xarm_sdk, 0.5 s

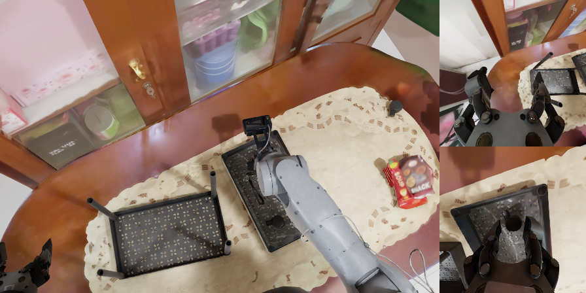R 457 -267 26, 40 -11 -91, -26 -97 1, 47. L 449 290 302, 80 -22 -55, -26 -96 0, 89. Camera 208 -12 1222, 26 -13 -96, -45 -89 0
right.set_servo_cartesian([456.9, -266.6, 25.6, 179.7, -24.6, -14.9])
right.set_gripper_position(330)
left.set_servo_cartesian([449.2, 289.7, 302.1, 180.0, -56.3, -15.2])
left.set_gripper_position(628)

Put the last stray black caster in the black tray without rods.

right.set_servo_cartesian([455.3, -276.0, 81.3, 179.9, -24.7, -15.9])
right.set_gripper_position(328)
left.set_gripper_position(636)
